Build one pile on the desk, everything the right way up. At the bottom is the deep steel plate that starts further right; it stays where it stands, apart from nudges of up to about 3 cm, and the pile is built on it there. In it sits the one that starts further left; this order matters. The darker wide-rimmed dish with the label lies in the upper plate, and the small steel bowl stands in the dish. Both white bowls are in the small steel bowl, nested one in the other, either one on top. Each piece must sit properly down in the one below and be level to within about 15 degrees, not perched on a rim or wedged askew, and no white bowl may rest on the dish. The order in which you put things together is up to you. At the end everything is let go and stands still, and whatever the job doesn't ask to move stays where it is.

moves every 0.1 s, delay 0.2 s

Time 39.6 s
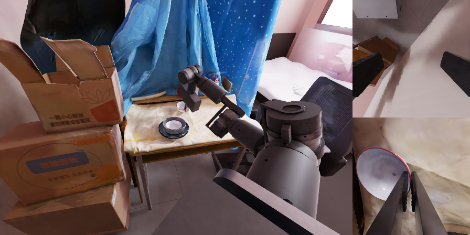C539 R518640446492596527547527416004e559588373 L375567180483596521438506422086e371545128 E449537

R486466454491500499497
R485465451492500499497
R485469449494500498497
R483473447495500499497
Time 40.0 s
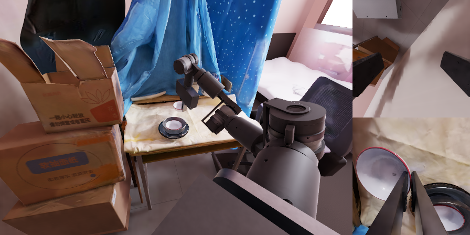C539 R512626427494599513547515413004e555586373 L375567180483596521438506422086e371545128 E449537

R483486447496499499497
R483496448497499499497
R488501462
R492502475498499500497
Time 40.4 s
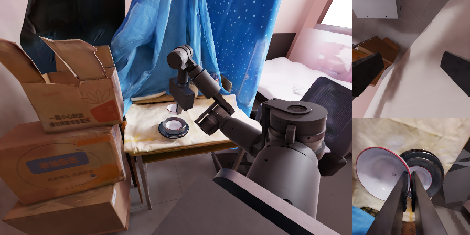C539 R504619404495600508546509412004e548588372 L375567180483596521438506422086e371545128 E449537

R497501488
R499500497
hold
hold
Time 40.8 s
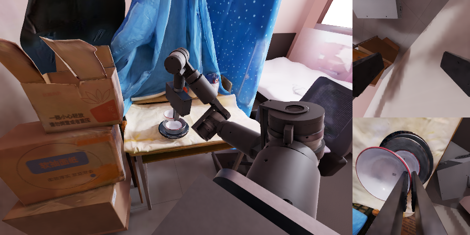C539 R502619398495600506547507412004e546591369 L375567180483596521438506422086e371545128 E449537

R504505495
R508510490
R507518492
R504523496
R502519499e514507498
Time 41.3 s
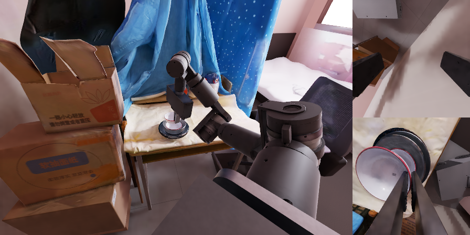C539 R503625394495600505548507412004e549595368 L375567180483596521438506422086e371545128 E449537

R501514500e512503500
R501506500500500500514
R500501500500500500510
hold
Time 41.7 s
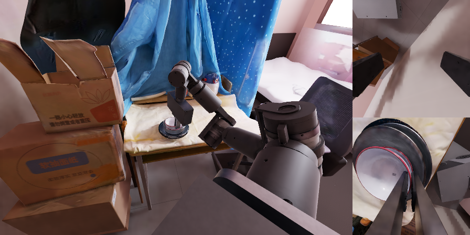C539 R504630394495600505548507412012e552597367 L375567180483596521438506422086e371545128 E449537

hold
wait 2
R501489498501500500500
R503479495502500501500
R510471483509500505540
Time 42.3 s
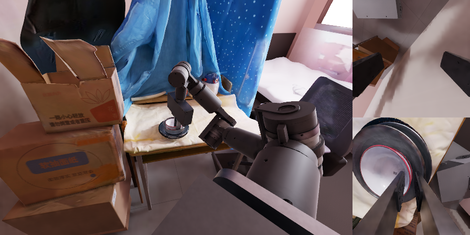C539 R504628394495600506547508412014e552598367 L375567180483596521438506422086e371545128 E449537

R516466472515500507540
R513474476513499506540e513499502
R510482483509499504532e515493506
R506491492504500502515
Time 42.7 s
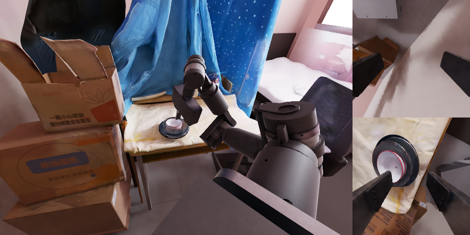C539 R509615385486596524545528415077e554598367 L375567180483596521438506422086e371545128 E449537

R502498499
hold
hold
hold
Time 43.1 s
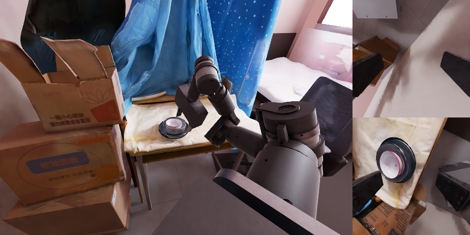C539 R510613383486595526545530416086e556597368 L375567180483596521438506422086e371545128 E449537

hold
hold
hold
hold
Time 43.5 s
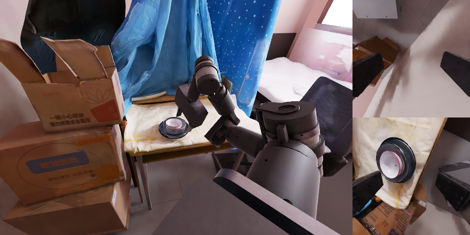C539 R510613383486595526545530416086e556597368 L375567180483596521438506422086e371545128 E449537

hold
hold
hold
hold
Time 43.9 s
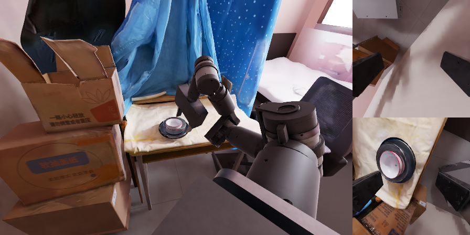C539 R510613383486595526545530416086e556597368 L375567180483596521438506422086e371545128 E449537

hold
hold
hold
hold
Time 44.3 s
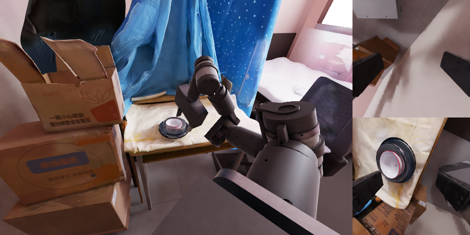C539 R510613383486595526545530416086e556597368 L375567180483596521438506422086e371545128 E449537

done
